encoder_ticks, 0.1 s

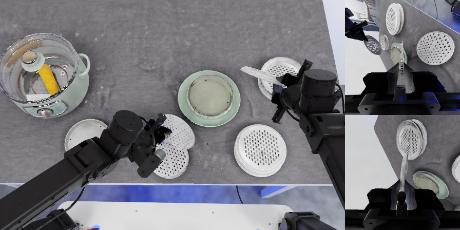R joints 2 73 51 -16 -7 111, 380 -270 179, 78 14 -61, -62 34 -71, 9. L joints -44 72 48 -16 11 97, 244 27 150, 41 -64 -65, -37 53 -76, 11. Camera -1 -3 884, 37 2 -93, 0 -100 -2
2071,2883,2630,1865,1972,3315,9,1545,2872,2593,1863,2169,3152,11

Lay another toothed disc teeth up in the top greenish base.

2071,2883,2630,1865,1972,3315,0,1450,3062,2791,1812,1921,2945,0
